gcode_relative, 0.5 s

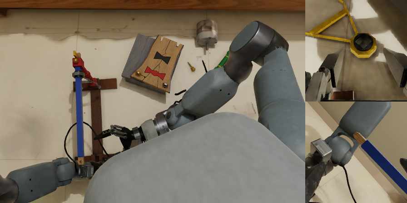R 198 163 284, 7 100 -2, 67 -3 74, 101. L 102 109 28, -30 -76 -58, -92 38 -3, 56. Camera 93 13 1203, 20 -9 -98, -41 -91 0

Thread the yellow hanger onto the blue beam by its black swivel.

T1 G91 G1 X0.0 Y0.0 Z0.0 A0.0 B0.0 C0.0 S101.3
T2 G91 G1 X-4.2 Y-10.4 Z-8.3 A0.0 B0.0 C0.0 S53.8
